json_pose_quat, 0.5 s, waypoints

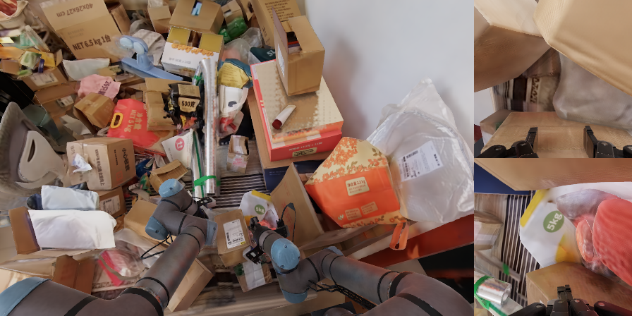R 412 -81 162, 55 16 -82, -82 -10 -57, 1. L 432 90 136, -36 -34 -87, 93 -3 -37, 55. Camera 148 43 1115, 54 -12 -83, -22 -98 0
{"right": {"position": [0.412, -0.081, 0.162], "rotation": [0.252, -0.724, 0.620, -0.164], "gripper": 0.001}, "left": {"position": [0.432, 0.090, 0.136], "rotation": [0.009, -0.672, -0.695, 0.254], "gripper": 0.055}}

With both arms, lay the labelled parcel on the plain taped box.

{"right": {"position": [0.416, -0.073, 0.141], "rotation": [0.253, -0.724, 0.621, -0.164], "gripper": 0.000}, "left": {"position": [0.423, 0.077, 0.119], "rotation": [0.011, -0.673, -0.694, 0.254]}}
